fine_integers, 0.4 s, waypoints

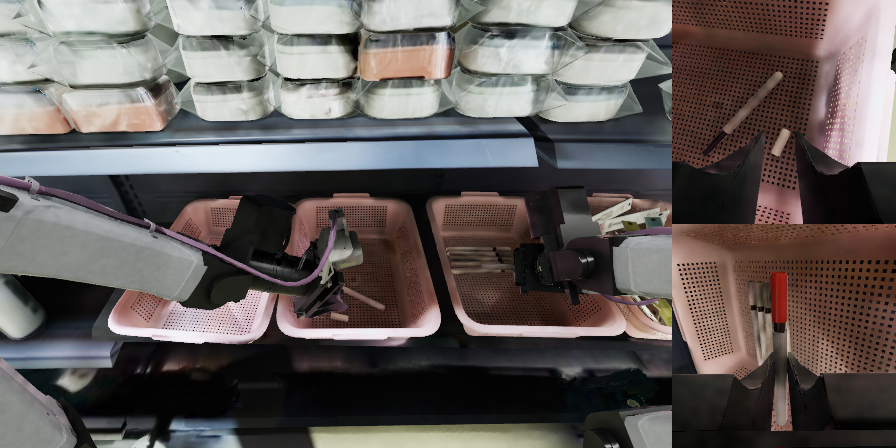R 311 -330 70, 58 -42 -70, -75 7 -66, 10. L 254 -2 68, 23 -83 -51, -97 -19 -12, 26. Camera -94 5 532, 76 0 -65, -1 -100 -1
31137,-33028,7012,-16840,21248,-11003,1034,25430,-211,6792,17547,-15550,11114,2611

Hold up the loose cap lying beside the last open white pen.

33635,-31673,3696,-19208,22018,-9265,0,26753,-591,4863,17408,-18402,10307,2566
